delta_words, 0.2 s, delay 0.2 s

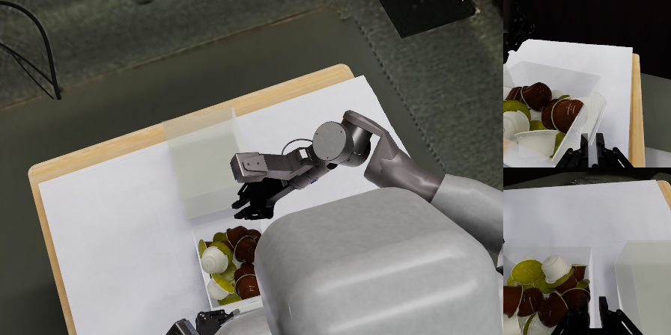R -24 1076 442, -68 71 -18, -26 0 97, 14. L -27 1137 250, 76 26 59, 61 0 -79, 10. Camera 1208, 0 90 44, 100 0 0

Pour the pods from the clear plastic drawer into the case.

R left 19 down 27 near 3 ccw 2 L tipaway 0 close 10
